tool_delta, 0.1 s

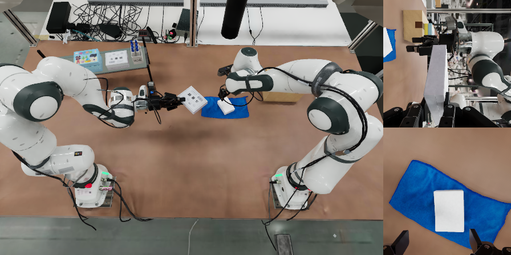R 236 1026 647, -7 100 -3, 89 8 44, 88. L -25 894 540, 100 -2 8, -2 -100 2, 25. Camera 1159, 2 91 40, 100 -2 0

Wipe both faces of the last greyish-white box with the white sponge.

R504508515493499501501 L496499498502500502475
